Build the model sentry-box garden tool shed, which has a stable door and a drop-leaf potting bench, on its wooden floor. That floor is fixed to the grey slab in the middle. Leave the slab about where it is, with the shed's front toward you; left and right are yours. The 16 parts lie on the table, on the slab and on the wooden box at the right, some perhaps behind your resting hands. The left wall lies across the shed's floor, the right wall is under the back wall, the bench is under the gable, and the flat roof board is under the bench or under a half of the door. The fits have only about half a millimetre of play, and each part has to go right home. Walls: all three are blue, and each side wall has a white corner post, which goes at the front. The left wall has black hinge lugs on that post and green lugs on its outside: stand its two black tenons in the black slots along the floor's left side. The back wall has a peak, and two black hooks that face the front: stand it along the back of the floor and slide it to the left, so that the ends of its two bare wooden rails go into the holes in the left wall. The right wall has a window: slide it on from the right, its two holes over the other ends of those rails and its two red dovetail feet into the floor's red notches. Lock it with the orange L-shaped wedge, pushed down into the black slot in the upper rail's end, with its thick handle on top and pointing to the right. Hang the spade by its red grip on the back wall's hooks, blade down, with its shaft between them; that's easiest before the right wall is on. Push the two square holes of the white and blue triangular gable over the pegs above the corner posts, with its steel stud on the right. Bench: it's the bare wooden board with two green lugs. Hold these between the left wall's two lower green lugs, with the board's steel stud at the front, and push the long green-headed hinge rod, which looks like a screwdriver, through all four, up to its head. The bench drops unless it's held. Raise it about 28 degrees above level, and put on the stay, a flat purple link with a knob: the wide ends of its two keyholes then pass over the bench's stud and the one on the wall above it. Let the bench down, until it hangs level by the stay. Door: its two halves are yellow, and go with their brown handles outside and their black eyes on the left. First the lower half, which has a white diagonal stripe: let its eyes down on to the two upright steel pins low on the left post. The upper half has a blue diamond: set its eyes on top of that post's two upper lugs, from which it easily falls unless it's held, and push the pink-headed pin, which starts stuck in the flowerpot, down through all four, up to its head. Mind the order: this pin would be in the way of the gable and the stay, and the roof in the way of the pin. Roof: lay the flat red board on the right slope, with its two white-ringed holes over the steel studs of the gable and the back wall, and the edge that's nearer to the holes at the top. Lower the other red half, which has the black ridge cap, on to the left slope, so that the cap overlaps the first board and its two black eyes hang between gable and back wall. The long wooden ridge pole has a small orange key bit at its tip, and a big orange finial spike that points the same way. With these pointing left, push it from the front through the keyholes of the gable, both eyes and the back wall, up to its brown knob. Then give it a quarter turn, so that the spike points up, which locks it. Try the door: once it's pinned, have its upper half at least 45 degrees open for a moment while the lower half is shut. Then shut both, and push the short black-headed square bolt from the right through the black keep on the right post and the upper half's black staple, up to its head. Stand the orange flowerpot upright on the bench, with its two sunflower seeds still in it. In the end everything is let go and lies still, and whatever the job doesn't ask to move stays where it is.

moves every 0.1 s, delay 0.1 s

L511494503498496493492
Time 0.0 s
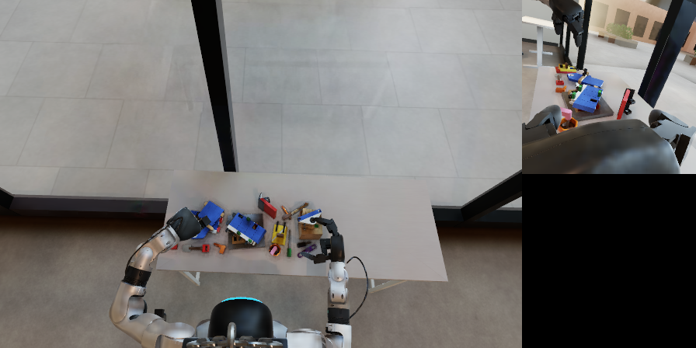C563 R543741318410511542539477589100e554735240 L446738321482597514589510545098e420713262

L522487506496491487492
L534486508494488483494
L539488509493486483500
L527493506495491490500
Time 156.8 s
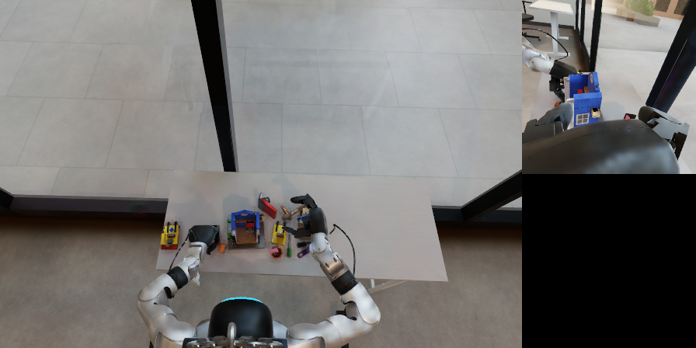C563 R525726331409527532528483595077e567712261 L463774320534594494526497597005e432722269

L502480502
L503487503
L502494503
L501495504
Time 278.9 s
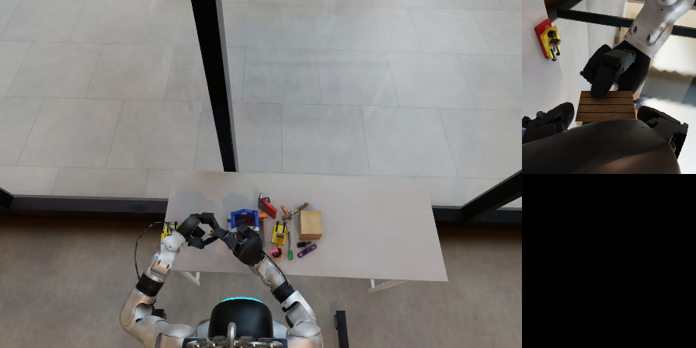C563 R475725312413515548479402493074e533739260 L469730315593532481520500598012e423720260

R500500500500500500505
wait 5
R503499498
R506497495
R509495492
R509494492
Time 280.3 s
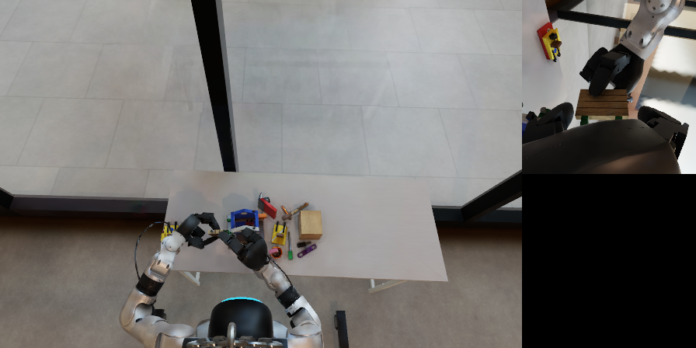C563 R478723308413515547479402493076e536740256 L469730315593532481520500598012e423720260

R507497496
R507497495
R507497496
R504498497
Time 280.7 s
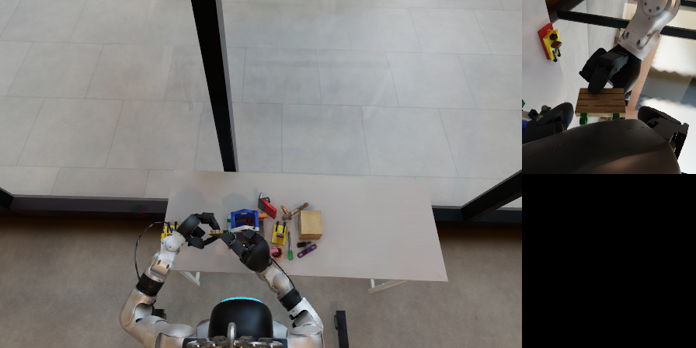C563 R480722307413515547479402493076e538740255 L469730315593532481520500598012e423720260

R502499499
hold
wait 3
R509499503499503500500 L487495493507501503492
R516498505498505500500 L475490486514501506492
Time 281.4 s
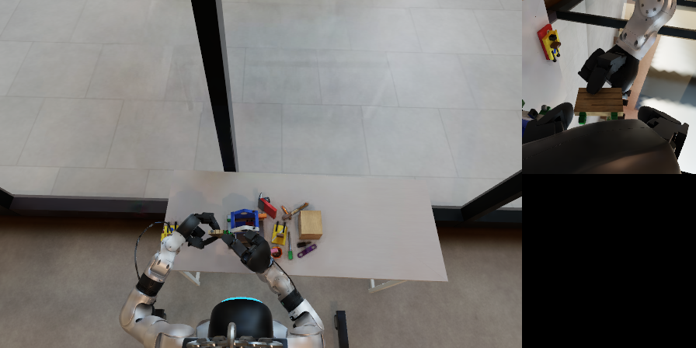C563 R481721306413515548480402493076e538740254 L469730314593533481520500598012e422720259

R514498504499505500500 L479488488513501506492
R520496506499506500500 L484486492517503505492
R527496508498509499500 L483489493519503506492
R537495511497511499500 L479493493521502508492
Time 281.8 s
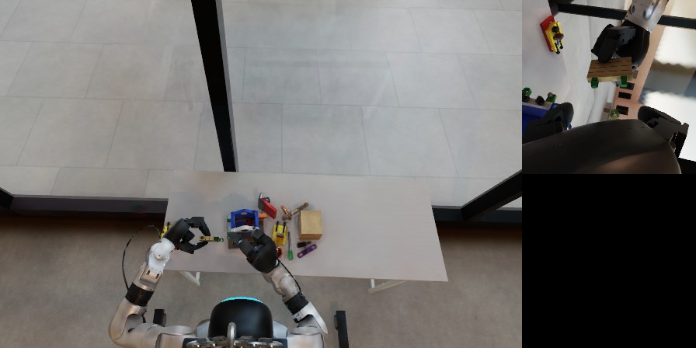C563 R487721308417516553479402497076e541740252 L461728310590541485522487597012e418717252

R540493512497513500500 L481492495521502508492
R534493511498511500500 L486493498517502507492
R534493511498511500500 L487496499515501507492
R537494511497511500500 L488498500515501506492
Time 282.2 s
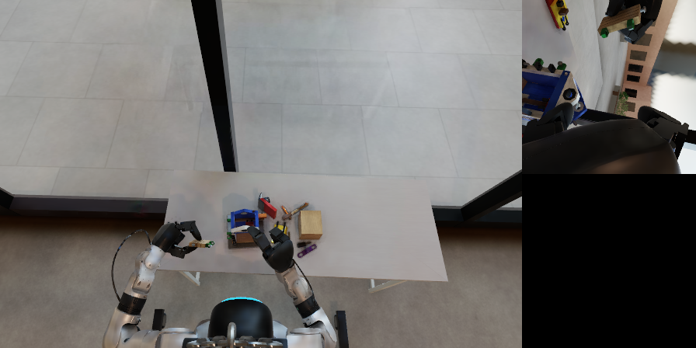C563 R499719311425519563478403503076e547738248 L456726308586551492527469591012e417717246

R540494512497512499500 L487500500515501506492
R541493513497513500500 L488501501516501506492
R542493513497514499500 L489502502516501506492
R542494513497514499500 L490503502515501506492
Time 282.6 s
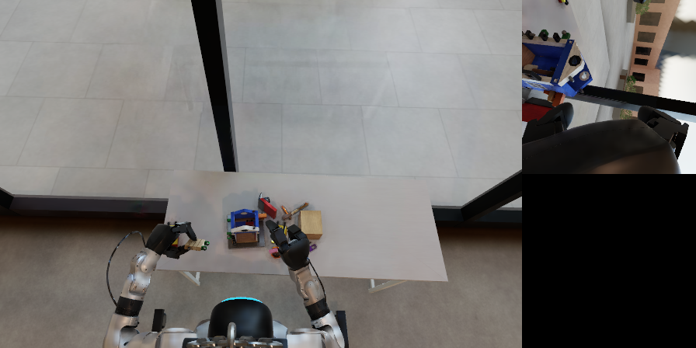C563 R512718315434523572478403510076e551736246 L452726309582557500531456584012e417718244

R528495508499509499500 L491506504517501507492
R514497504500505500500 L491508505519501508492
R505499501 L493511507521501508492
R503500501 L495513509522502509492
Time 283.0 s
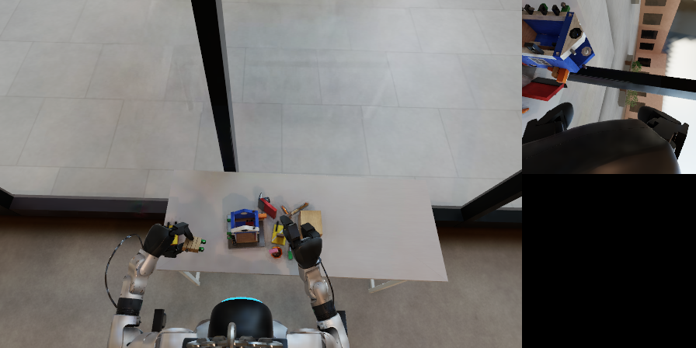C563 R520716317441524577479403514076e553735245 L449729310577563511537442573012e419720244

R503500501 L498516511522502509492
R503500501 L501519512521502509492
R502500501 L504523514520502509492
L506525516520503509492
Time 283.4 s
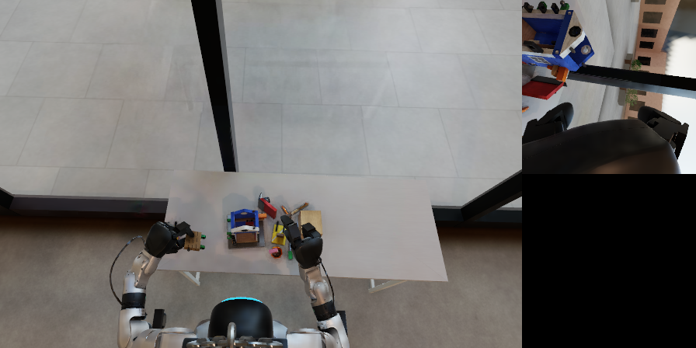C563 R520716317441524577479403514076e554735245 L449733315571565528545429554012e423724248

L510528518519503510492
L513531519519503510492
L515531519517502509492
L514529517515502508492
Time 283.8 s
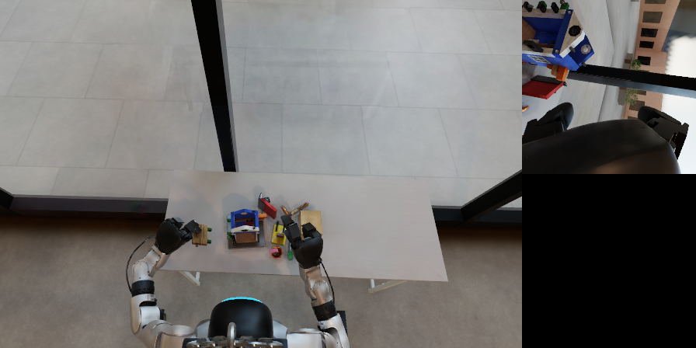C563 R520716317442524577479403514076e554735245 L453741322565563543553422533012e428727257

L512526514512501506492
L510521511509501505492
L508517509506501504492
L507513507504501503492
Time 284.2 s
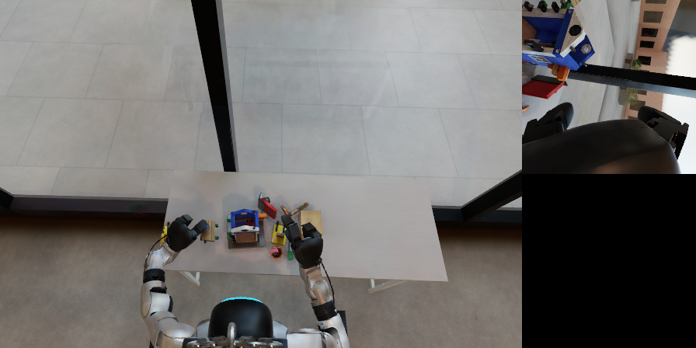C563 R521716317442524577479403514076e554735245 L457748327562560550559422521012e433726265

L506511506503500502492
L505508504503500502492
L506505503
L508503503
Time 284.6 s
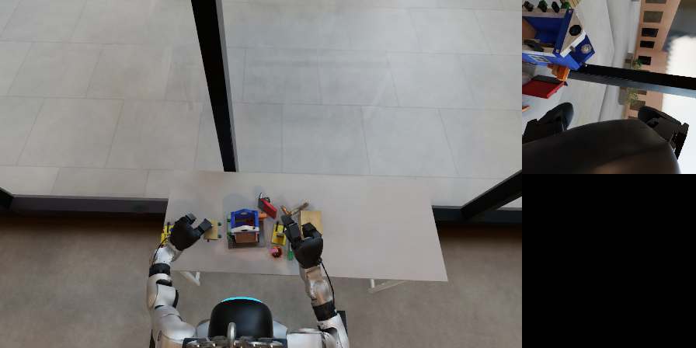C563 R521716317442524577479403514076e554735245 L459752329560560553561423518012e436725270

L510502503
L510502504
L507501503
L504500502
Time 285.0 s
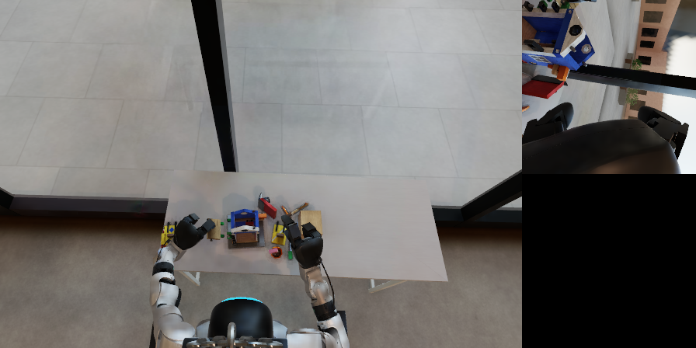C563 R521716317442524577478403514076e554735245 L461753330560560553561423518012e438726271

L502499500
L503498500
L503498501
L503498501
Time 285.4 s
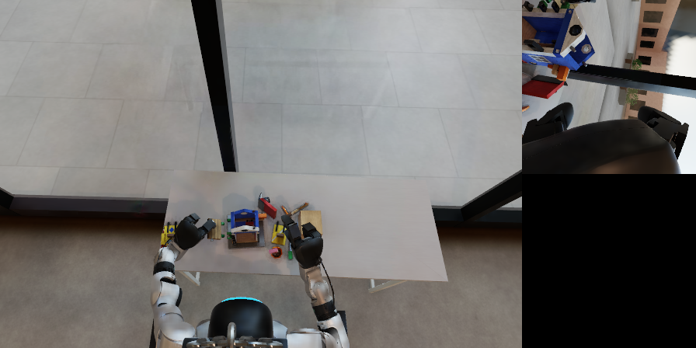C563 R521716317442524577478403514076e554735245 L461753330560560553561423517012e438725271

L501499501
L501498500
hold
hold
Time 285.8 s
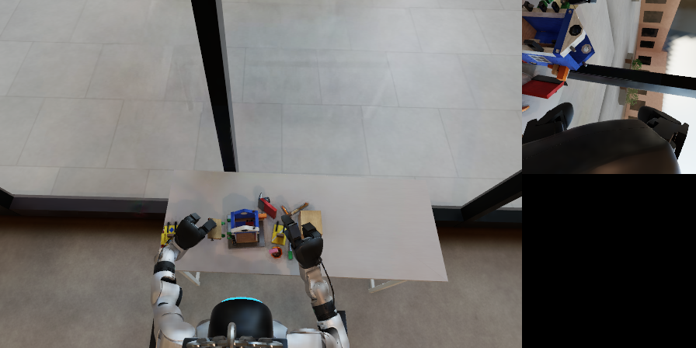C563 R521716317442524577478403514076e554735245 L462753330560560553562423517011e438725272

hold
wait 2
L500501501501500499492
L500502501501501498492
L500504501
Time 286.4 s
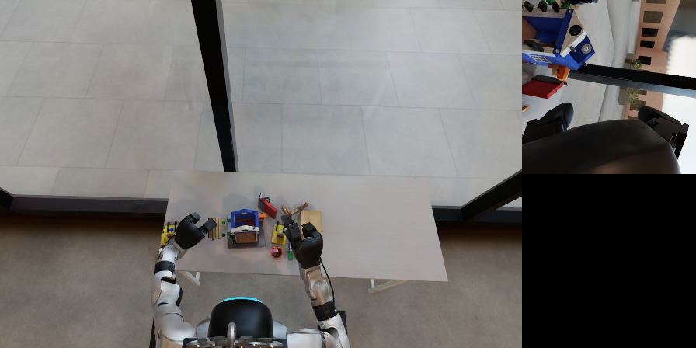C563 R521716317442524577478403514076e554735245 L462752331562557554560421515011e439725272

L501505498
L503504498e500503497
L506501499
L507499501
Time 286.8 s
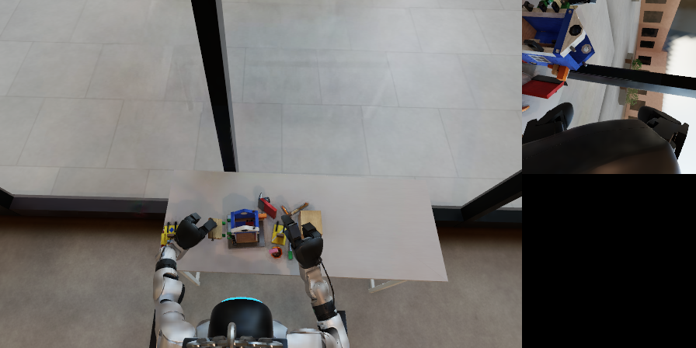C563 R521716317442524577478403514076e554735245 L462753330562558553560421516011e440724274

L508501500
L508500501
L508499501
L507500501
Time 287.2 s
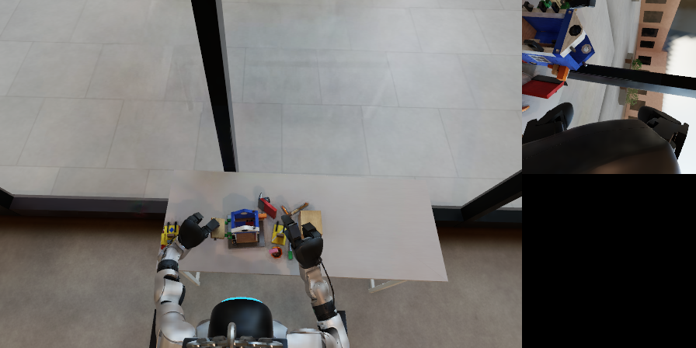C563 R521716317442524577478403514076e554735245 L464753330562558553560422515011e440725273

L506499501
L504500501
L502499501
hold
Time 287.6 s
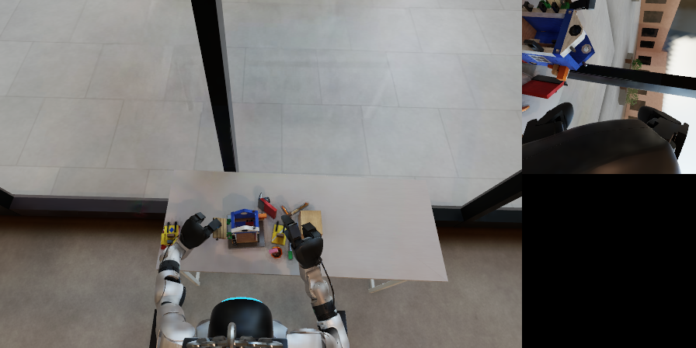C563 R521716317442524577478403514076e554735245 L466753331562558553560422515011e440726272

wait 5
L501500500501499500492
L501500499501498499492
hold
hold
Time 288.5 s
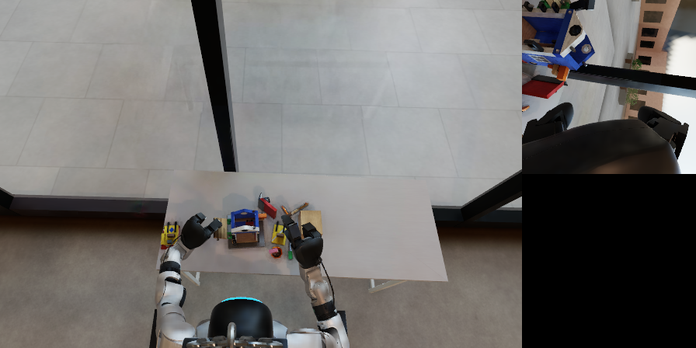C563 R521716317442524577478403514076e554735245 L466753330561557554560421516011e441727272

hold
hold
hold
L500500500
L501499500
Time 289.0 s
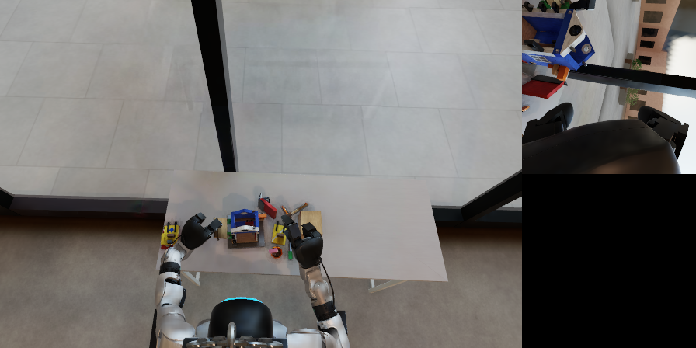C563 R521716317442524577478403514076e554735245 L466753330562557555559421515011e440727271

hold
hold
hold
hold
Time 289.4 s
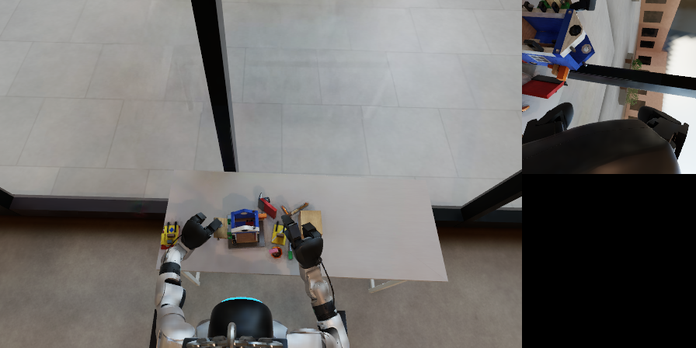C563 R521716317442524577478403514076e554735245 L466753331561557555559421516011e440727271

hold
R502501497501499493460
R504502493501498485460
R505507491502497479460
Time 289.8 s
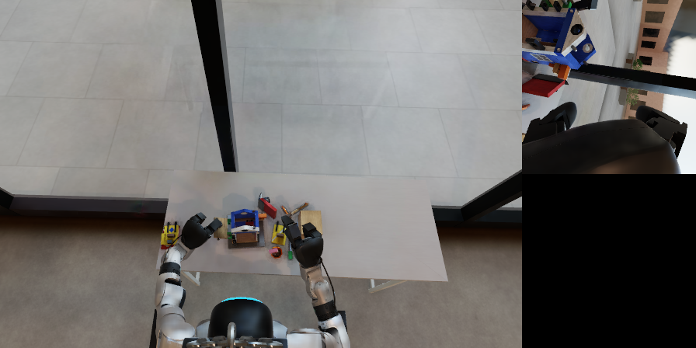C563 R521717317443527577474404514062e555734244 L466753331561557555559421516011e440727271

R504509489503497479470
R504513490503497479482
R505515490503497479492
R505517490503497479500
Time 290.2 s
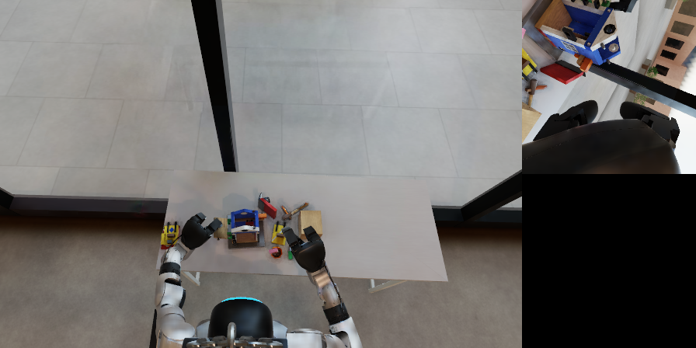C563 R523721313449540576450414512025e561729242 L466753330561557555559421516011e440727271

R506520490502497479500
R507523491502498479500
R507526491502498478500
R507530491502498478500
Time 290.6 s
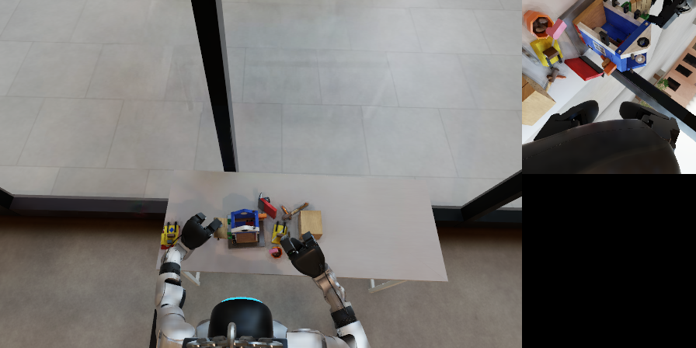C563 R524727310457551575429430507025e564725240 L466753330561557555559421516011e440727271

R507532491502497478500
R507535491502498478500
R507537491502498478500
R507540491502498478500
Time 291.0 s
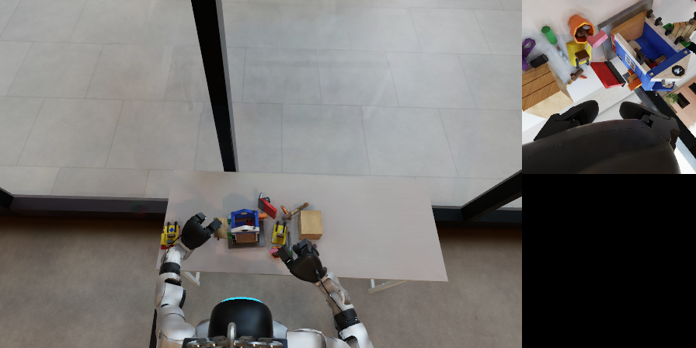C563 R526738307469559575413450503025e566723238 L466753330561557555559421516011e440727271

R508542491502497478500
R506530493501498485500
R505531494501499486500
R504533495501499486500
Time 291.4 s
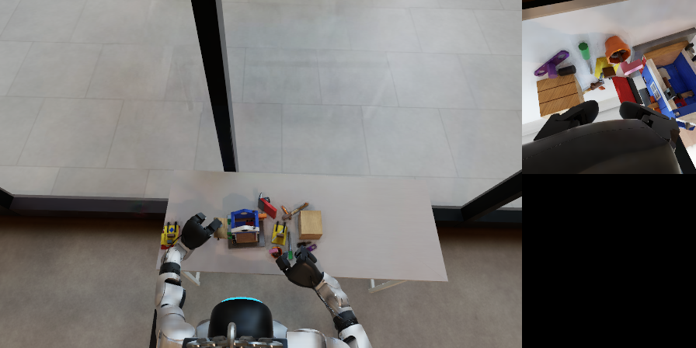C563 R528750305481563575404471500024e565724238 L466753330561557555559421516011e440727271

R504532495501499487500
R504529495500499489500
R503526495500499490500e501499508
R503524496500499491500e502498510
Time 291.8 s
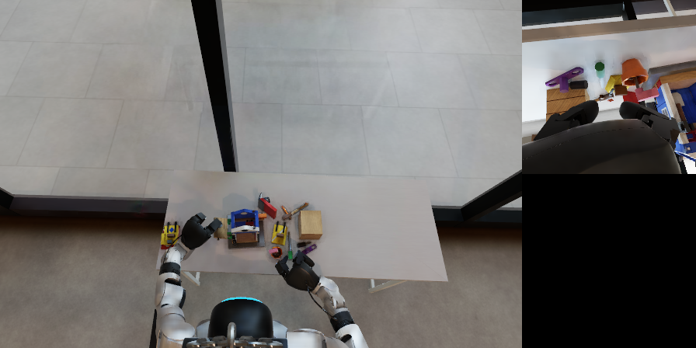C563 R529760303489564576401486498024e564726239 L466753330561557555559421516011e440727271

R503521495500499492500
R502516495499501496500
R502512498500500497500
R501510500e500499509
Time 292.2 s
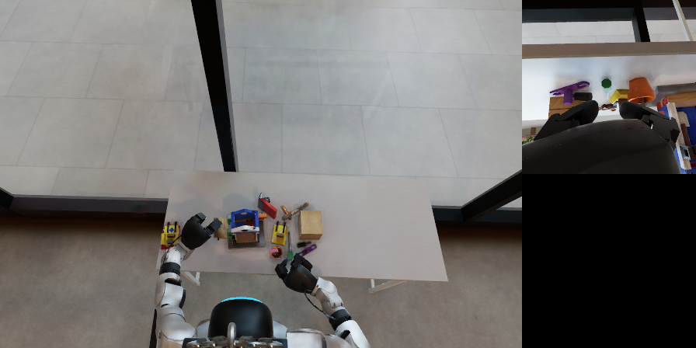C563 R530765303494565576400494497024e564725241 L466753330561557555559421516011e440727271

R501511501499500498500e501498511
R501512499
R502513499498501498500
R503511500
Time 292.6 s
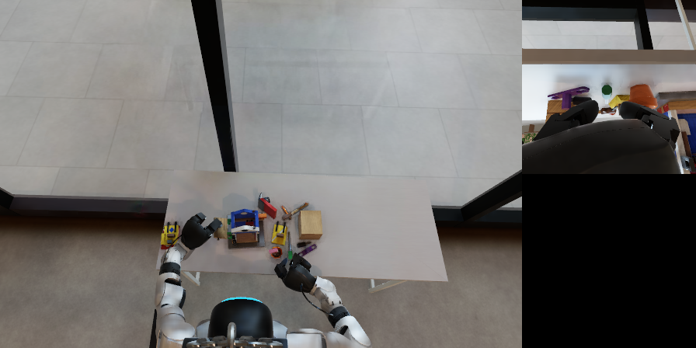C563 R530768303495564576400496496024e564725244 L466753330561557555559421516011e440727271

R501507500
R501505499e501498505
R500503499e502497505
R501503498
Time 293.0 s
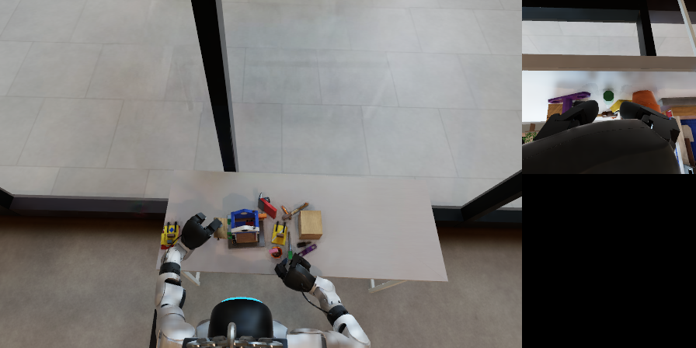C563 R530770304495564577400498496024e563726245 L466753330561557555559421516011e440727271

R502503497
R503502499
R502501499
hold
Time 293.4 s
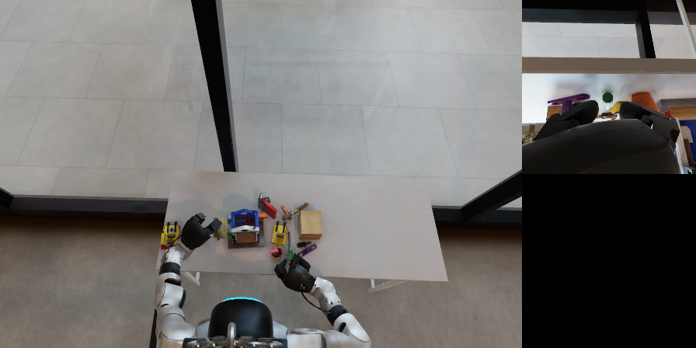C563 R530771303495565576400497496024e563726246 L466753330561557555559421516011e440727271

hold
hold
hold
R500502502
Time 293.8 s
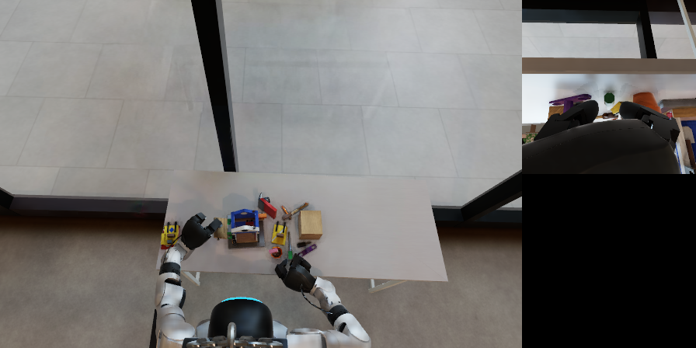C563 R530771303496565576400498497024e563726246 L466753330561557555559421516011e440727271

R499503505
R499504506
R498505506
R499505507e498499513
R499505507e498498514
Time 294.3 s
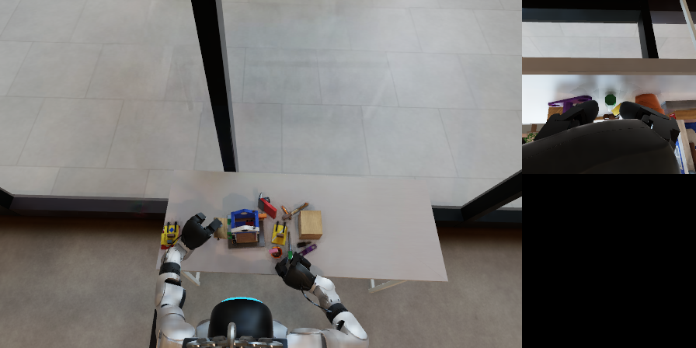C563 R530772305496565576400498497024e563727248 L466753330561557555559421516011e440727271

R499506505
R500508503
R498505503
R499505503
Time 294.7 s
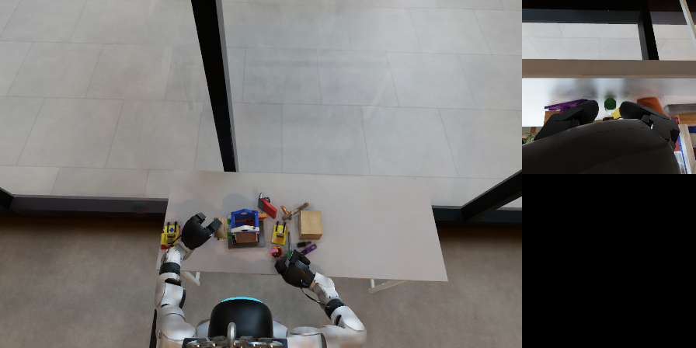C563 R530774307496565576400498497024e562727251 L466753330561557555559421516011e440727271

R499505502
R498504502
R500500500500500500500
R500500500
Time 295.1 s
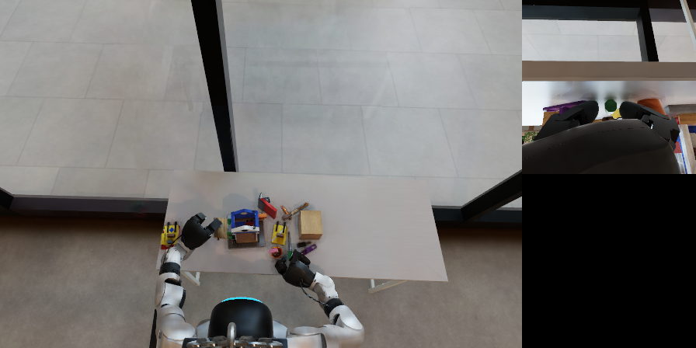C563 R530774308495564577400497496024e561727252 L466753330561557555559421516011e440727271

R500499500
hold
R500500500500500500477
R499500500500500500477
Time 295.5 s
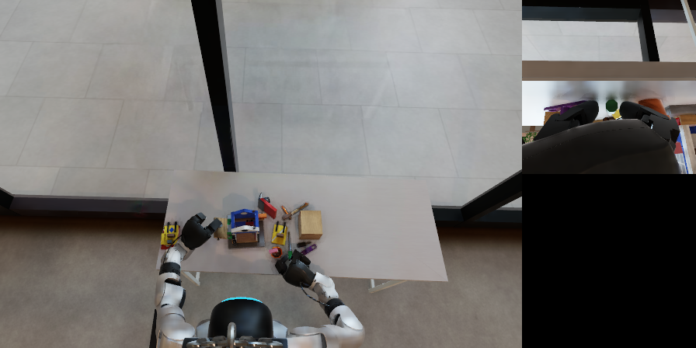C563 R531774308496564577400497496020e561727252 L466753330561557555559421516011e440727271

R499500500500500500485
R499500500500500500491
R499501500500500500492
R499501500500500500492
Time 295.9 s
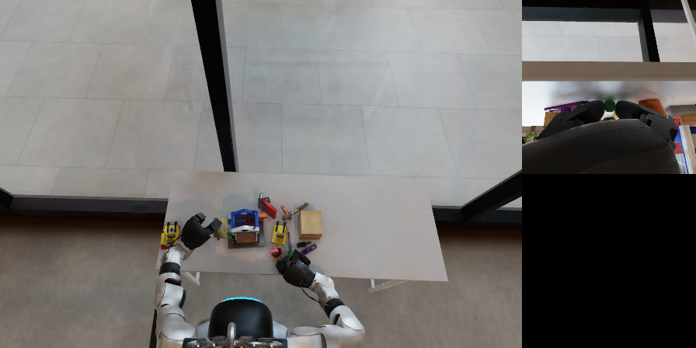C563 R531774308496564577400497497012e561727252 L466753330561557555559421516011e440727271

Re500498506
Re501497505
hold
R503501500
R502501500
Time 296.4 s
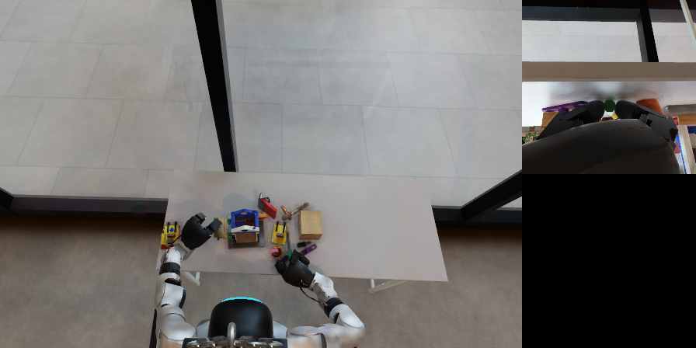C563 R530774308495564577400497496012e561727253 L466753330561557555559421516011e440727271

hold
hold
hold
R500496500
